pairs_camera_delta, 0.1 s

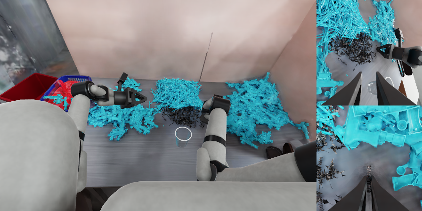R 264 79 797, 16 31 94, 93 27 -25, 6. L -65 -27 691, 86 3 51, 50 -26 -83, 18. Base. Camera 642, 0 -69 -72

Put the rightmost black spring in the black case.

R: position x=+2 y=-2 z=-3 rotation rx=+0.0 ry=+0.2 rz=+0.2 grip=-5 | L: position x=+0 y=+0 z=+0 grip=+2 | base forward=+0 left=+0 turn_left=+0.0
